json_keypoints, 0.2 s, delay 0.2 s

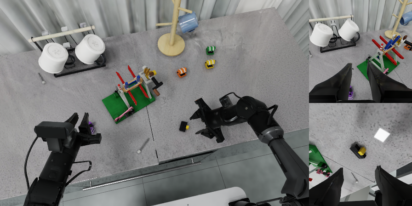R 319 -185 72, 17 54 -83, -86 -33 -39, 53. L 371 176 214, 88 -24 -41, -26 -97 0, 24. Camera 141 -2 759, 39 -7 -92, -20 -98 -1
{"right": {"points": [299.5, -249.2, 171.3, 351.1, -172.7, 86.3, 287.7, -196.7, 58.0]}, "left": {"points": [265.3, 204.2, 262.5, 365.3, 154.3, 213.5, 376.8, 197.3, 213.5]}}

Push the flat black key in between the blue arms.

{"right": {"points": [297.8, -251.6, 165.9, 356.4, -180.8, 80.4, 287.2, -191.4, 56.3]}, "left": {"points": [265.3, 204.2, 262.5, 365.2, 153.8, 213.6, 377.0, 197.7, 213.5]}}
